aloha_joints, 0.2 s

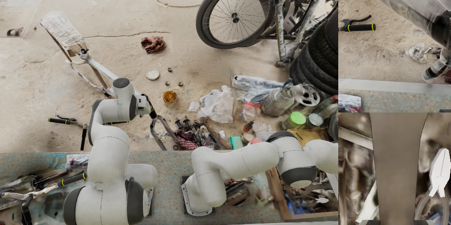R joints -80 46 -18 -77 10 100 34, -34 -832 297, -1 36 -93, -100 -4 0, 25. L joints 1 -38 1 -160 -1 120 45, 324 181 453, -2 -2 -100, 4 -100 2, 78. Camera -175 16 1390, 48 -3 -88, -3 -100 2
[0.013, -0.671, 0.009, -2.785, -0.012, 2.095, 0.781, 1.00, -1.400, 0.808, -0.306, -1.342, 0.181, 1.753, 0.598, 0.32]

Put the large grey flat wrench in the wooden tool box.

[0.013, -0.671, 0.009, -2.785, -0.012, 2.095, 0.781, 1.00, -1.399, 0.809, -0.312, -1.343, 0.181, 1.753, 0.596, 0.00]
